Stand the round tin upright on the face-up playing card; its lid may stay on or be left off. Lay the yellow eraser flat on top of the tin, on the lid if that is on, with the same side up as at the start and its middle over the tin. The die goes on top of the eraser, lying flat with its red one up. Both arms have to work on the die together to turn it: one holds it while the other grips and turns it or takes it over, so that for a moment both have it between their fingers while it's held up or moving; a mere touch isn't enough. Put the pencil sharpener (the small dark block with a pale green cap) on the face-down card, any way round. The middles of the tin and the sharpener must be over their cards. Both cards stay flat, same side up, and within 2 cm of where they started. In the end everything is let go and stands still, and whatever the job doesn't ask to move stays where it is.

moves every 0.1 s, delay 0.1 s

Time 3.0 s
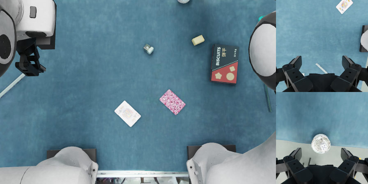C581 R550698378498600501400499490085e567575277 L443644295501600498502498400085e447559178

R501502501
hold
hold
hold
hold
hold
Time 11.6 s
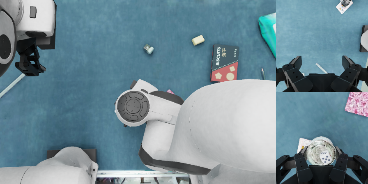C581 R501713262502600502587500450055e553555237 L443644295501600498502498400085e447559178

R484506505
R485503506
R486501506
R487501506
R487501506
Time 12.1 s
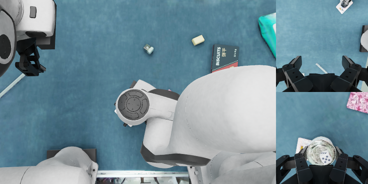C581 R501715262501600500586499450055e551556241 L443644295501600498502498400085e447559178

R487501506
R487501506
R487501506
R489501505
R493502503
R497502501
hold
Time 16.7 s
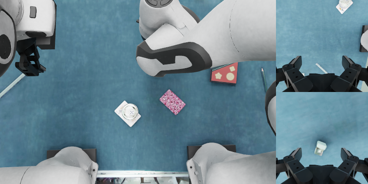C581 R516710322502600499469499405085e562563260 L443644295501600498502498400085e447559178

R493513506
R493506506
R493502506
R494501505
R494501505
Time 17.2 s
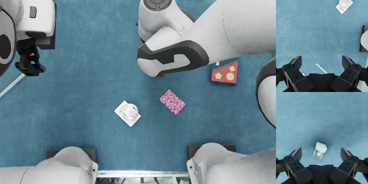C581 R515715323502600498469499405085e561566265 L443644295501600498502498400085e447559178

R495501504
R495502504
R495502504
R495502504
R495501504
R495501504
R496502503
R496502503
R497502502
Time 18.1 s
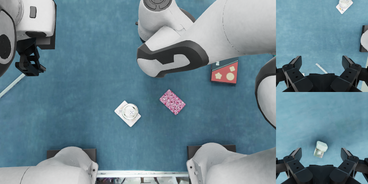C581 R515715323501600499469499405085e561566265 L443644295501600498502498400085e447559178

R497501502
R497501502
R497501503
R497501503
R497501502
R496501502
R496501502
R496501502
R498500502501506501500
R499498502501512501500
R501498501501521501500
R502498500501528501500
R502499499501528501500
R501500497500526501500
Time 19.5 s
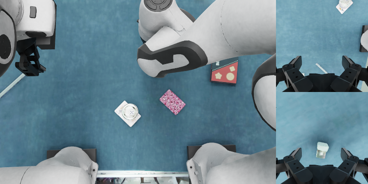C581 R515715324501600500451500413085e560566265 L443644295501600498502498400085e447559178

R500499497500518502500
R499498496500511502500
R499497497500506502500
R499497496500503502500
R499497496
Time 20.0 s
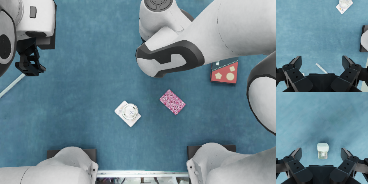C581 R516716324502600500436501423085e559566265 L443644295501600498502498400085e447559178

R499497496
R499497496
R499497496
R500497496
R501497497
R501497498
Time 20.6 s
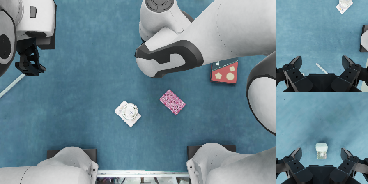C581 R515716323500600499434499425085e559566264 L443644295501600498502498400085e447559178

R502496499
R501497500
R501498500
hold
hold
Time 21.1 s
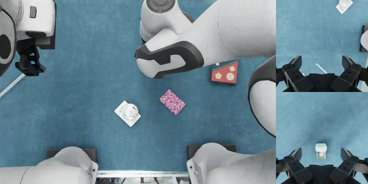C581 R515715323500600500434499424085e559565264 L443644295501600498502498400085e447559178

hold
R500500501500499500460
R500500501500499500460
R500501501500499500460
R500502501500499500460
R500502501500499500460
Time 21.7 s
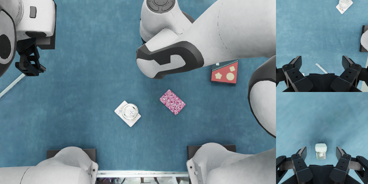C581 R515715323500600500435499424060e559565264 L443644295501600498502498400085e447559178

R500502501500499500460
R500502501500499500460
R500502501500499500462
R500496501500499500470
R500491501500500500476
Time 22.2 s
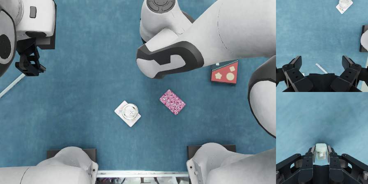C581 R515715323500600500436500423023e559565263 L443644295501600498502498400085e447559178

R502480497500500500477
R504469492500500499477
R510466475
R518467460
R529476438
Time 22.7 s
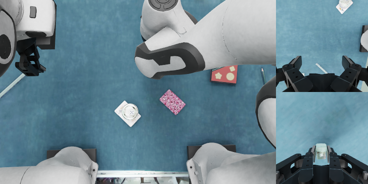C581 R515709321498600501436499423023e560562257 L443644295501600498502498400085e447559178

R537485422
R542491413
R544494410
R542497417
R538499424503499498490
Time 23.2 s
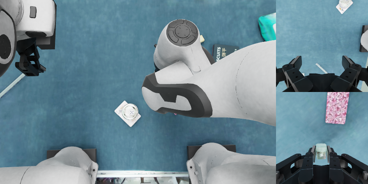C581 R526706294498600497435497424023e560554237 L443644295501600498502498400085e447559178

R527500448503499498490
R518503466503499498490
R514508478503499498490e464506467
R511515488e472506499
R508520493e482505527
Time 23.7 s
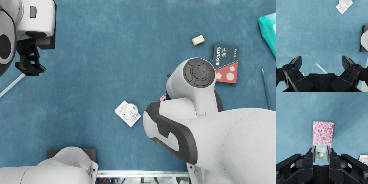C581 R534708277499600500435499424023e556552220 L443644295501600498502498400085e447559178

R505520495
R498518496
R492513496497500504490
R489507496497499505490
R487503498498499505490
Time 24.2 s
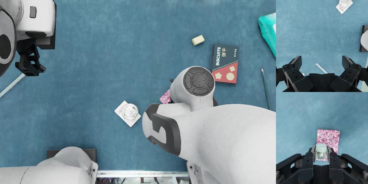C581 R539713276504600502435504424023e550554225 L443644295501600498502498400085e447559178

R486501498498499504490
R486501498499499503490
R487501498499499503490
R488500499
R489500498498500503490
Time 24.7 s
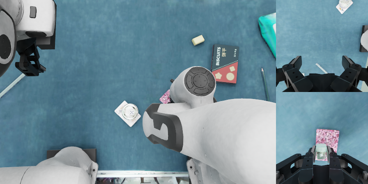C581 R539714276502600501436503423023e551553227 L443644295501600498502498400085e447559178

R489500499498500503490
R488500499498500503490
R488500499498500503490
R488500499498500503490
R488500499498500503490
R488500499498500503490
R488500499498500503490
R488500498498500502490
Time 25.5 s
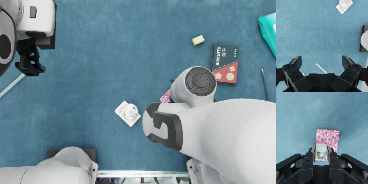C581 R539714276502600501436502423023e551553227 L443644295501600498502498400085e447559178

R490501498
R494501498e504500505
R497501498
R498501498
R499501498
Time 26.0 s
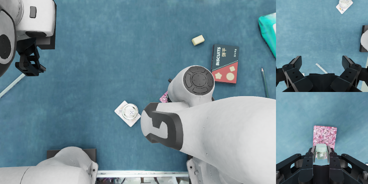C581 R536713276500600501437501423023e552553228 L443644295501600498502498400085e447559178

R499501498
hold
hold
R499500499499501500540 L505504497
R499500499499501500540 L509509495
R499498499499501500540 L522521487
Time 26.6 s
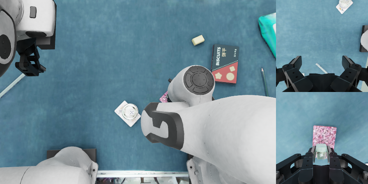C581 R536713276500600501436500423027e552553228 L443644295501600498502498400085e447559178

R499496498499501500540 L534532480501500500500
R499486499500500500540 L548545473503500500500
R500477501500499499537 L556553467503500500500
R504468514502493498529 L559557464504500500500
R508461527505487497521 L559558462504500500500
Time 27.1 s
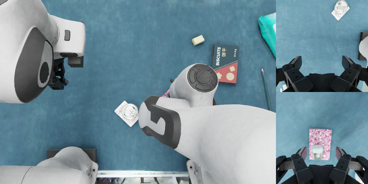C581 R536712273498600496435495424068e550553223 L457657288501600496500496400085e446561175

R519466547506476498512 L558558463504499500500
R528475560504468499500 L557558463503499500500
R537488571502460499500e512495555 L552552468
R528497553499471501500e515494557 L539541475
R527504559498468503500 L540543476501499501500e553503497
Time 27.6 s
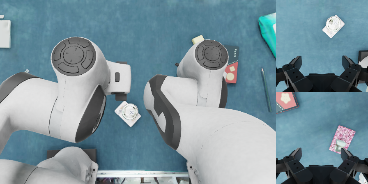C581 R544702290503600501463502407085e546555213 L478677274501600499499499400085e444561174

R524508565498462503500 L541547477e549496513
R526509577499454503500e634506598 L544553476
R527510588499450505500e647518595 L540554478501502500500
R530511599500446507500e649531591 L536553480
R533520597501449507500e638541587 L527546485497499499500
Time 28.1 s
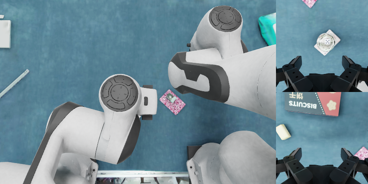C581 R554703308505600499502499400085e562554236 L493693266498600503497503400085e457560179

R539531589499453505500e622551583 L520539490496498498500
R534544565497465504500e597553575 L516528495496497497500
R521552541495477504500 L513520499497498497500
R502545519495488503500 L511512500498498498500
R492531509497493501500 L509507501
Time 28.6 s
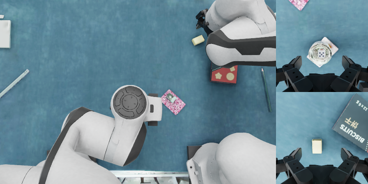C581 R565711331500600502542502409085e594564256 L497705262499600500497500400085e463554200

R492514508499495499500 L508503502
R496503508500497497500 L507501502e505501504
R500499508501498497500 L506500503e505501501
R503498507501499497500 L505500503
R504499505500499497500 L505500503
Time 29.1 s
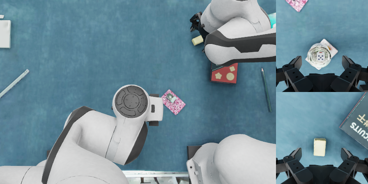C581 R563717332497600500546501411085e598570263 L498706262499600499497499400085e464553204

R504499504500499497500 L505499503
R503499504500499497500 L505499502
R503499504500499497500 L505499502
R503499504500499497500 L505499502
R503499504 L505499502
R503499505 L505499502
R503499505 L504499502
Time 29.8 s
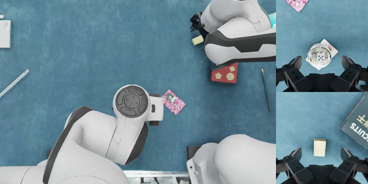C581 R563717332498600499547501412085e598570263 L498706262499600500497500400085e464553204

R502499504 L503500502
R501500503 L501500502
R501500503
R501500503
R501500503
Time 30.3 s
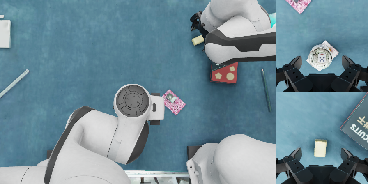C581 R563716333499600499547500412085e598570263 L499706262500600500498500400085e465553204

R501500503
R502500502
R501500502
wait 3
R501501501500502499460 L501501499500500500460
R500501501500503500460 L500501499500500500460
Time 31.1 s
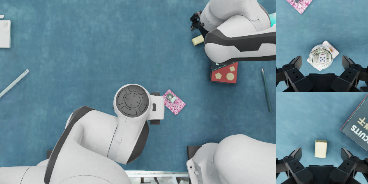C581 R563716333500600500548500412083e598570263 L499706263500600500499500400083e465553204

R500501501500504500460 L500500499500500500460
R499501501500504500460 L500500500500500500460
R499501501500504500460 L500500500500500500460
R499501501500503500460 L500500500500500500460
R499500501500502500460 L500500500500500500460
